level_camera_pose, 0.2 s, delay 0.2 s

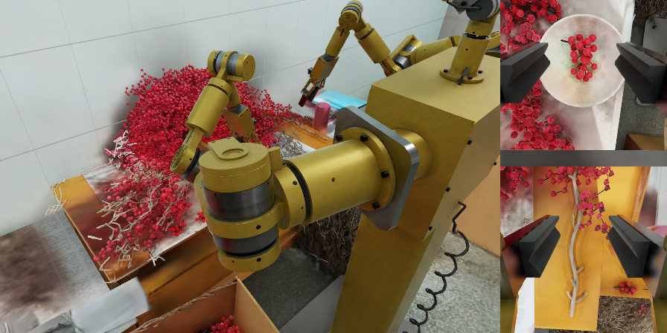R 236 636 1313, -25 93 29, 71 -3 71, 45. L 7 658 938, 24 94 24, 71 1 -71, 61. Camera 767, 0 60 80, 100 0 0
R559659578475593529571497571045 L502665484524594524571501429061

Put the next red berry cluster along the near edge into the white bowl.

R559659578475593529571497571046 L492664473522596520561502421063
